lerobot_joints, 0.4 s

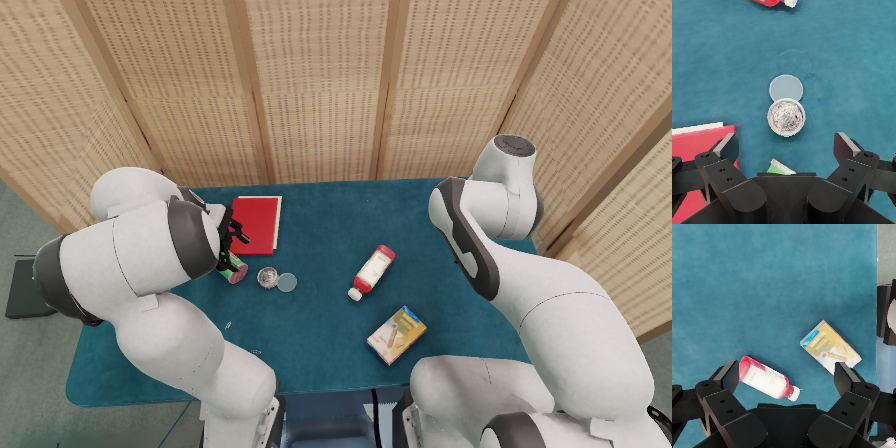R joints 0 -41 -1 -153 1 112 46, 331 -250 318, 0 3 -100, -100 3 0, 85. L joints -21 -4 45 -150 -33 126 98, 360 304 136, -5 -54 -84, -100 9 0, 85. Camera -181 16 1134, 56 3 -83, 7 -100 2
{"right_j1.pos": 0.0, "right_j2.pos": -40.7, "right_j3.pos": -0.8, "right_j4.pos": -153.0, "right_j5.pos": 1.0, "right_j6.pos": 112.4, "right_j7.pos": 46.1, "right_grip.pos": 100, "left_j1.pos": -21.3, "left_j2.pos": -3.6, "left_j3.pos": 44.8, "left_j4.pos": -150.1, "left_j5.pos": -32.9, "left_j6.pos": 125.7, "left_j7.pos": 97.9, "left_grip.pos": 100}

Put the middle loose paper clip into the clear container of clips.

{"right_j1.pos": 0.0, "right_j2.pos": -40.7, "right_j3.pos": -0.8, "right_j4.pos": -153.0, "right_j5.pos": 1.0, "right_j6.pos": 112.4, "right_j7.pos": 46.1, "right_grip.pos": 100, "left_j1.pos": -20.6, "left_j2.pos": -4.4, "left_j3.pos": 44.2, "left_j4.pos": -150.5, "left_j5.pos": -32.5, "left_j6.pos": 125.8, "left_j7.pos": 97.6, "left_grip.pos": 100}
